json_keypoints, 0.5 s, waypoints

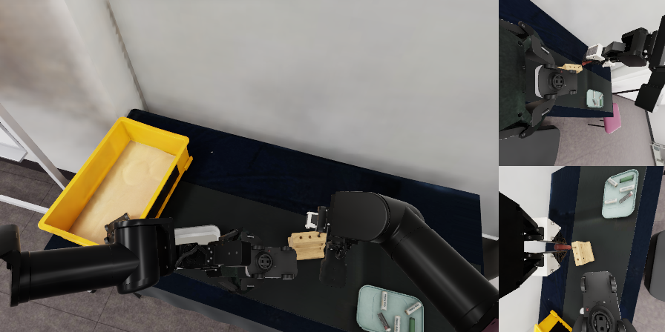R 607 -52 158, 38 5 -92, -14 99 0, 22. L 444 69 191, 37 -63 -68, -93 -30 -22, 76. Camera 179 20 1058, 51 17 -84, 31 -95 0
{"right": {"points": [561.4, -57.5, 268.9, 609.5, -72.3, 158.0, 603.8, -31.1, 157.8]}, "left": {"points": [400.3, 144.5, 272.6, 399.6, 54.0, 180.2, 488.8, 83.3, 200.9]}}

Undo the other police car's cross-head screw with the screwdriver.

{"right": {"points": [563.5, -57.2, 333.1, 610.4, -61.0, 222.3, 607.7, -41.2, 222.3]}, "left": {"points": [400.2, 144.6, 272.4, 418.3, 60.3, 184.5, 470.0, 77.2, 196.4]}}
